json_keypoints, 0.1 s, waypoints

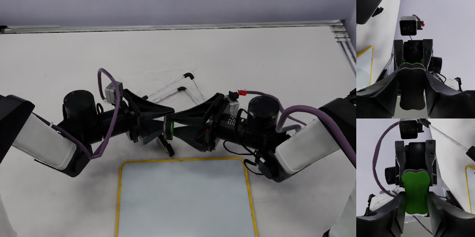R 282 -11 132, 46 88 -13, -27 0 -96, 30. L 305 12 126, 42 -90 -12, 27 0 96, 35. Camera -115 -2 715, 58 -1 -82, -3 -100 -1
{"right": {"points": [227.6, -116.3, 148.1, 289.1, -10.6, 156.4, 275.6, -10.7, 108.6]}, "left": {"points": [254.8, 119.9, 140.9, 312.1, 11.6, 152.7, 297.3, 11.8, 100.1]}}

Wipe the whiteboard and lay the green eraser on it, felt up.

{"right": {"points": [228.4, -119.2, 148.3, 293.6, -13.5, 167.8, 272.0, -13.6, 96.0]}, "left": {"points": [254.1, 120.8, 140.2, 306.7, 12.6, 135.9, 301.2, 12.5, 116.7]}}
